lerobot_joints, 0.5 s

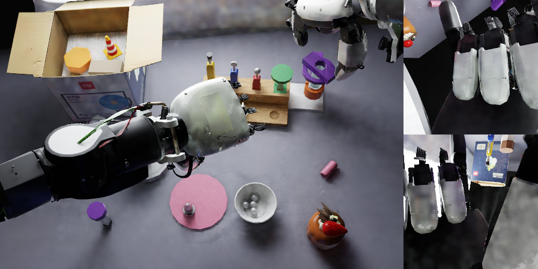R joints -9 -77 104 -125 35 50, 585 -155 142, -29 38 -88, -79 -61 0, 70, tips 37 120 70, 41 24 77, 22 73 5, 37 71 -9, 48 71 -25. L joints 17 -61 51 77 -4 13, 424 22 138, -25 -30 -92, 48 -86 15, 35, tips 44 -101 71, 44 -40 74, 22 -72 11, 34 -72 -3, 47 -70 -18. Camera 136 -7 712, 47 7 -88, 1 -100 -8
{"right_j1.pos": -9.0, "right_j2.pos": -76.8, "right_j3.pos": 104.0, "right_j4.pos": -125.1, "right_j5.pos": 34.5, "right_j6.pos": 50.0, "right_grip.pos": 76, "right_thumb_x.pos": 37.0, "right_thumb_y.pos": 120.0, "right_thumb_z.pos": 70.1, "right_index_x.pos": 41.4, "right_index_y.pos": 24.1, "right_index_z.pos": 76.7, "right_middle_x.pos": 22.1, "right_middle_y.pos": 73.5, "right_middle_z.pos": 4.7, "right_ring_x.pos": 36.7, "right_ring_y.pos": 71.4, "right_ring_z.pos": -9.1, "right_little_x.pos": 48.4, "right_little_y.pos": 70.5, "right_little_z.pos": -25.3, "left_j1.pos": 16.9, "left_j2.pos": -61.5, "left_j3.pos": 50.9, "left_j4.pos": 76.8, "left_j5.pos": -3.6, "left_j6.pos": 13.3, "left_grip.pos": 37, "left_thumb_x.pos": 44.3, "left_thumb_y.pos": -100.8, "left_thumb_z.pos": 70.6, "left_index_x.pos": 43.9, "left_index_y.pos": -40.0, "left_index_z.pos": 73.8, "left_middle_x.pos": 21.9, "left_middle_y.pos": -72.3, "left_middle_z.pos": 10.9, "left_ring_x.pos": 34.5, "left_ring_y.pos": -71.7, "left_ring_z.pos": -3.2, "left_little_x.pos": 47.1, "left_little_y.pos": -70.1, "left_little_z.pos": -18.2}

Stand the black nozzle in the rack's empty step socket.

{"right_j1.pos": -9.0, "right_j2.pos": -76.7, "right_j3.pos": 104.2, "right_j4.pos": -124.7, "right_j5.pos": 35.2, "right_j6.pos": 49.5, "right_grip.pos": 81, "right_thumb_x.pos": 37.1, "right_thumb_y.pos": 119.5, "right_thumb_z.pos": 70.1, "right_index_x.pos": 41.5, "right_index_y.pos": 24.5, "right_index_z.pos": 76.7, "right_middle_x.pos": 22.1, "right_middle_y.pos": 73.5, "right_middle_z.pos": 4.7, "right_ring_x.pos": 36.7, "right_ring_y.pos": 71.4, "right_ring_z.pos": -9.1, "right_little_x.pos": 48.3, "right_little_y.pos": 70.5, "right_little_z.pos": -25.4, "left_j1.pos": 24.1, "left_j2.pos": -63.7, "left_j3.pos": 39.9, "left_j4.pos": 101.4, "left_j5.pos": 16.0, "left_j6.pos": 10.2, "left_grip.pos": 28, "left_thumb_x.pos": 44.4, "left_thumb_y.pos": -98.7, "left_thumb_z.pos": 70.2, "left_index_x.pos": 44.0, "left_index_y.pos": -41.7, "left_index_z.pos": 73.3, "left_middle_x.pos": 21.9, "left_middle_y.pos": -72.3, "left_middle_z.pos": 10.9, "left_ring_x.pos": 34.4, "left_ring_y.pos": -71.7, "left_ring_z.pos": -3.3, "left_little_x.pos": 47.0, "left_little_y.pos": -70.1, "left_little_z.pos": -18.2}
